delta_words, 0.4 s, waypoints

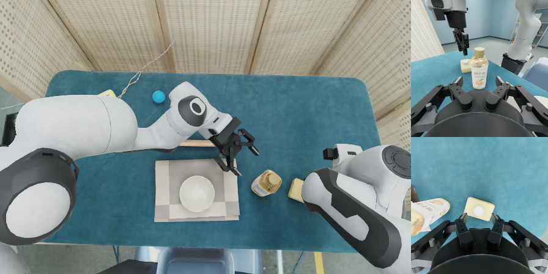R 368 744 112, 0 100 1, 99 0 -11, 62. L 141 732 186, 68 42 -60, -66 -1 -75, 85. Camera 862, 0 93 36, 100 0 0

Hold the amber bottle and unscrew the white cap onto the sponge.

R left 3 up 4 near 6 tipnear 1 L tipaway 0 open 1
